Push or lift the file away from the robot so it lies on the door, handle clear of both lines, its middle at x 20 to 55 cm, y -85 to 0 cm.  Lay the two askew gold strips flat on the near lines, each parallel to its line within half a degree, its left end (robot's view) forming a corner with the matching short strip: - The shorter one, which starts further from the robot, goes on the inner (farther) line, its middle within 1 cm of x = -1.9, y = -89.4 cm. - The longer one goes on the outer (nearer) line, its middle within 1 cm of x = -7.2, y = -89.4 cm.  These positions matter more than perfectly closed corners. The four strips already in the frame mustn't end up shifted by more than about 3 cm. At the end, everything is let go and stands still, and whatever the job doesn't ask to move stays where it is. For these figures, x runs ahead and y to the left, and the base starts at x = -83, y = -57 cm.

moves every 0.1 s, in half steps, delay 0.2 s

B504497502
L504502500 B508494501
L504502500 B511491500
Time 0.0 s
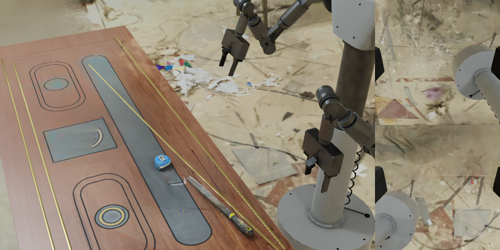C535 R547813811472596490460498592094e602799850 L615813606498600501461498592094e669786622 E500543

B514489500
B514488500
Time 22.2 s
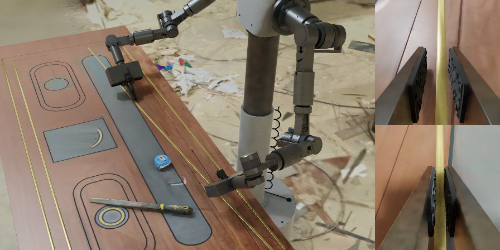C535 R436838786537564433413499451006e479783866 L524839630460564565586501552018e611789631 E500543

hold
hold
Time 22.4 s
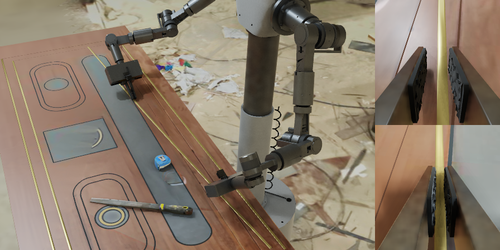C535 R436838786537564433413499451006e479783866 L524839630460564566586501551018e611789631 E500543

hold
R498502504
R497502507
R494500515
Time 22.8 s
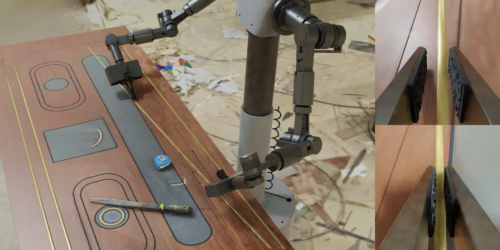C535 R436838787537564433413499451006e479783867 L524839630460564566586501551018e611789631 E500543

R492500520
R491500516
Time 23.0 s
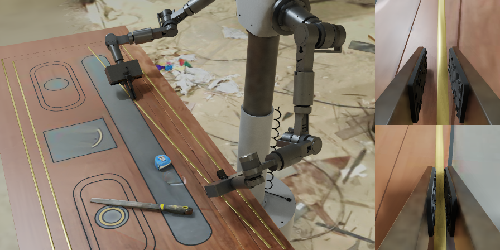C535 R435838788537564433413499451006e478782867 L524839630460564566586501551018e611789631 E500543

R494500510
R498500506
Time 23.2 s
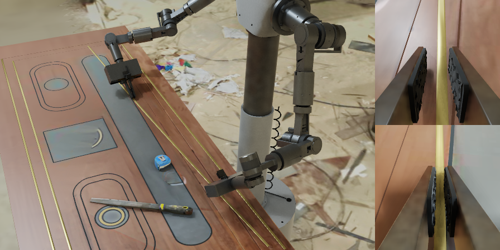C535 R434838790537564433413499451006e478782868 L524839630460564566586501551018e611789631 E500543

hold
hold
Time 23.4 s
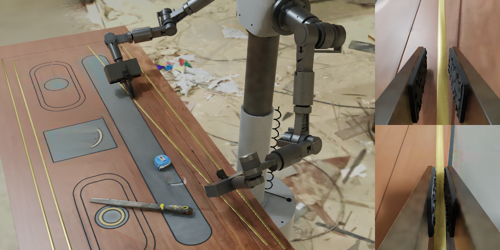C535 R434838791537564433413500451006e478782868 L524839630460564566586501551018e611789631 E500543

hold
R500500500500502500512 L500498500
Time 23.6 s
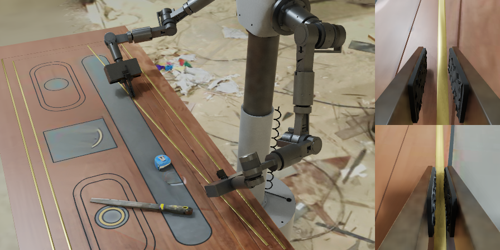C535 R434838791537564433413500451006e478782868 L524839630460564566586501551018e611789631 E500543

R500498500500502500512 L500494500
R504500502 L496496498
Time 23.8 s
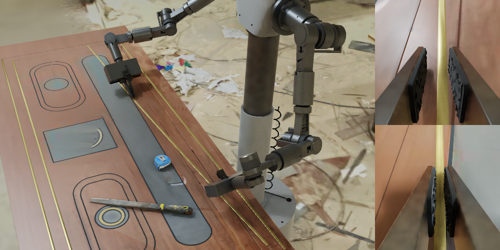C535 R434838791537564433413499451015e478782869 L524839630460564566586501551018e611789631 E500543

R506500502 L494500498500502500500
R513500505500504500500 L489500495500504500500
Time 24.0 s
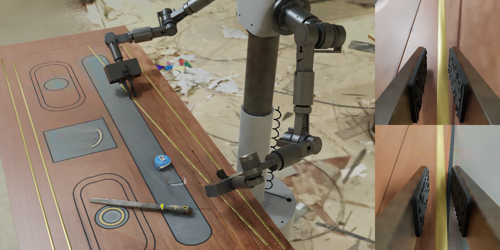C535 R434838791537564433413499452018e478782869 L524839630460564566586501551018e611789631 E500543

R520500508500506500500 L482498492500506500500
R524502510500506500500 L478498491500506500500
